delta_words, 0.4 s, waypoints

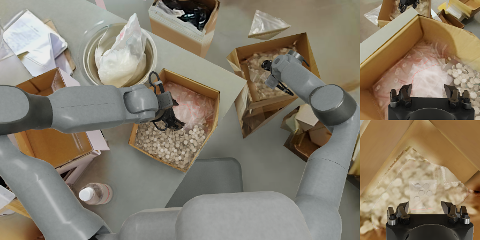R 389 1430 505, 11 95 29, -82 -8 56, 70. L 1 1173 264, 40 91 14, 32 0 -95, 69. Camera 1228, 0 98 20, 100 0 0

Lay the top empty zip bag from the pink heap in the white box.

R tipaway 0 open 1 L down 7 away 1 tipaway 0 close 1
